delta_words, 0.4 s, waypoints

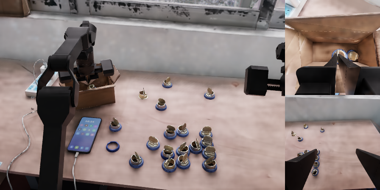R 323 344 497, 14 64 75, 98 -1 -17, 85. L -204 525 796, -12 91 40, 96 0 30, 1. Camera 623, 0 59 81, 100 0 0

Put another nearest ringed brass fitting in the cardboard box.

R right 0 L down 27 away 2 tipnear 2 tipright 1 close 1
